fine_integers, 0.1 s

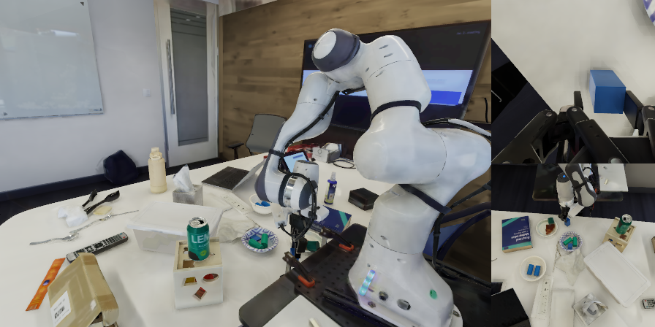R 291 -74 63, -2 2 -100, 76 -65 -3, 45. Camera -100 559 650, 69 -64 -34, -67 -74 4
29106,-7435,6323,-28316,-12924,167,4481

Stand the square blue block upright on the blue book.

29643,-7583,5234,-28566,-12907,24,4473
